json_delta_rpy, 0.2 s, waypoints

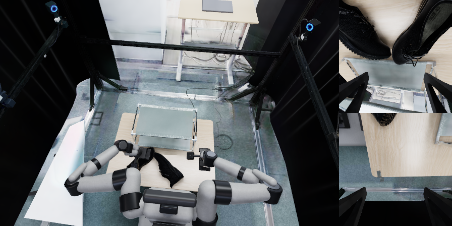R 304 -193 251, 2 -1 -100, 100 -2 2, 89. L 343 198 195, 20 -21 -96, 13 97 -18, 89. Camera -120 5 1418, 55 3 -83, 8 -100 2

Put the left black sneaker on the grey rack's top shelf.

{"left": {"position": {"x": -4.3, "y": 12.6, "z": -12.9}, "rotation": {"roll": -1.8, "pitch": -1.6, "yaw": -4.5}}}
